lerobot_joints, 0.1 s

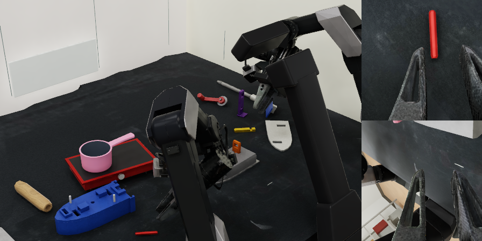R joints 8 93 -94 65 42 14, 323 -183 147, -7 72 -69, -17 -69 -70, 24. L joints -53 97 -57 60 65 -123, 248 246 60, 43 56 -70, 79 -62 -1, 30. Camera -491 881 843, 64 -60 -49, -68 -73 0
{"right_j1.pos": 7.7, "right_j2.pos": 92.9, "right_j3.pos": -93.8, "right_j4.pos": 64.6, "right_j5.pos": 42.4, "right_j6.pos": 14.3, "right_grip.pos": 26, "left_j1.pos": -52.6, "left_j2.pos": 96.7, "left_j3.pos": -57.4, "left_j4.pos": 60.3, "left_j5.pos": 65.2, "left_j6.pos": -122.9, "left_grip.pos": 32}

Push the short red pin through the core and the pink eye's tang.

{"right_j1.pos": 7.7, "right_j2.pos": 92.9, "right_j3.pos": -93.8, "right_j4.pos": 64.6, "right_j5.pos": 42.4, "right_j6.pos": 14.3, "right_grip.pos": 27, "left_j1.pos": -51.8, "left_j2.pos": 96.2, "left_j3.pos": -56.3, "left_j4.pos": 59.0, "left_j5.pos": 65.6, "left_j6.pos": -122.1, "left_grip.pos": 32}
